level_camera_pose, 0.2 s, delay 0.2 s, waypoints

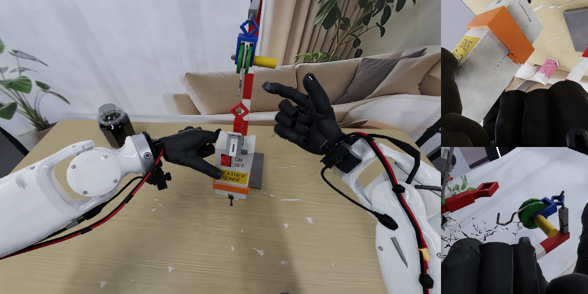R 99 193 302, -53 -80 26, 43 -53 -73, 69, tips -15 -99 213, 2 -189 207, -4 -128 129, 4 -129 100, 23 -132 101. L 0 348 273, 83 33 -45, 45 9 89, 44, tips -27 124 201, -6 176 190, -21 139 96, -6 135 87, 10 128 81. Camera 621, -1 74 68, 100 1 0
R525548325447420526543447427069t500500500i500500500m500500500r500500500l500500500 L500587318583533455545509589044t500500500i500500500m500500500r500500500l500500500

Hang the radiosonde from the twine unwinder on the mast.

R525548325447419526543448426070 L500587323583532455544509589000i500501500
